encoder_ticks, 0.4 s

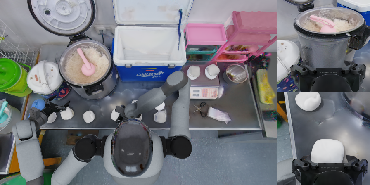R joints -157 -85 84 116 110 -23 36, 248 140 26, 12 41 -90, 97 -26 1, 100. L joints 142 -53 -114 -121 -52 34 51, 303 472 286, 77 -29 -57, -37 -93 -2, 102. Camera -12 -14 1308, 33 -1 -94, 1 -100 1
260,1080,3000,3369,3300,1791,2460,100,3667,1450,755,673,1456,2430,2633,102

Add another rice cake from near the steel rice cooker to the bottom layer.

241,1065,2992,3342,3290,1796,2455,102,3667,1450,755,673,1456,2430,2633,102
